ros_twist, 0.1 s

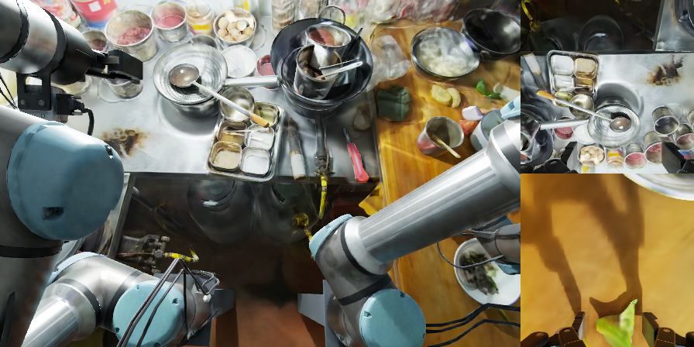R 316 -534 82, -1 -1 -100, -65 76 0, 63. L 373 281 600, 46 0 -89, 1 100 1, 87. Camera 48 16 988, 38 2 -93, 3 -100 -1

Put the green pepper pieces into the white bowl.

right_twist: {linear: {x: 0.000, y: 0.003, z: 0.000}, angular: {x: 0.00, y: 0.00, z: 0.00}}
right_gripper: {position: 0.062}
left_twist: {linear: {x: 0.000, y: 0.000, z: 0.000}, angular: {x: 0.00, y: 0.00, z: 0.00}}
left_gripper: {position: 0.087}
